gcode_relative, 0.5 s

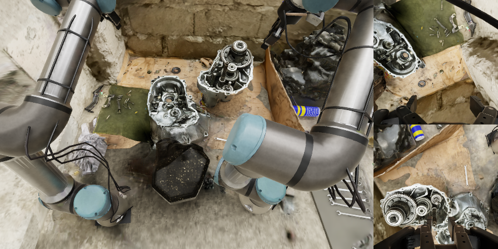R 462 -347 471, 13 22 -97, -86 51 0, 31. L 652 244 455, 28 -18 -94, 59 81 2, 88. Camera -135 -19 986, 48 -2 -88, -7 -100 -2

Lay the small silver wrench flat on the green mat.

T1 G91 G1 X0.0 Y0.0 Z0.0 A0.0 B0.0 C0.0 S30.4
T2 G91 G1 X-29.1 Y46.6 Z65.1 A-2.7 B-2.5 C4.4 S87.6
